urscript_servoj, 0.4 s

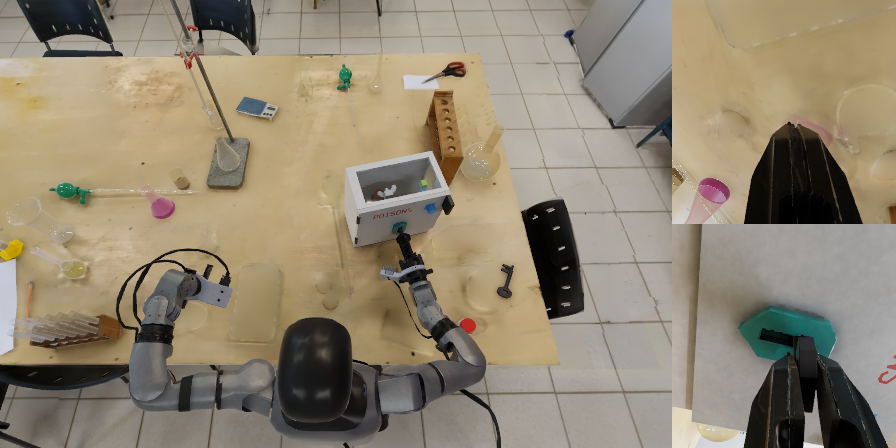R joints -27 -61 44 -3 -37 21 -21, 387 -200 128, 97 24 0, -6 26 96, 10. L joints -72 114 -65 -3 -10 -19 -68, 241 314 152, 26 -2 -97, -92 31 -25, 0. Camera -12 -25 1024, 44 1 -90, 0 -100 -1
servoj([-0.4767, -1.0629, 0.7667, -0.0444, -0.6448, 0.3629, -0.3594]) # right
rq_move(223) # right
servoj([-1.2524, 1.9920, -1.1408, -0.0557, -0.1752, -0.3385, -1.1792]) # left
rq_move(255) # left

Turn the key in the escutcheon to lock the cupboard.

servoj([-0.4014, -0.9982, 0.5604, 0.0103, -0.1270, 0.0169, -0.3623]) # right
rq_move(255) # right
